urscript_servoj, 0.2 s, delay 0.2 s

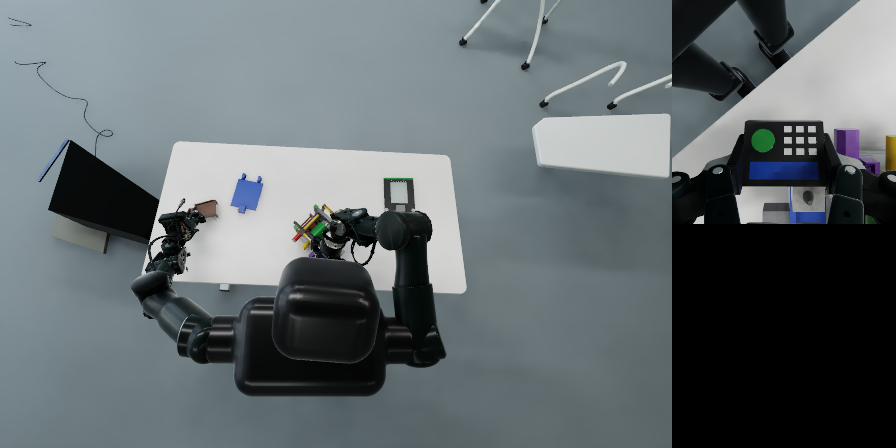R joints 105 4 -41 78 59 9 -40, 248 -8 121, -27 23 -94, 66 76 -1, 54. L joints -29 34 -22 -35 86 8 -8, 462 517 31, 76 13 -64, 17 -98 0, 17. Camera 10 -45 1283, 31 0 -95, 2 -100 1
servoj([1.8357, 0.0641, -0.7236, 1.3662, 1.0235, 0.1626, -0.6978]) # right
rq_move(99) # right
servoj([-0.5122, 0.5930, -0.3893, -0.6107, 1.5047, 0.1412, -0.1426]) # left
rq_move(206) # left

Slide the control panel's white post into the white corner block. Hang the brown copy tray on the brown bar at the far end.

servoj([1.8327, 0.0663, -0.7236, 1.3627, 1.0232, 0.1660, -0.6989]) # right
rq_move(60) # right
servoj([-0.5095, 0.6435, -0.3923, -0.7015, 1.5020, 0.1280, -0.0959]) # left
rq_move(255) # left
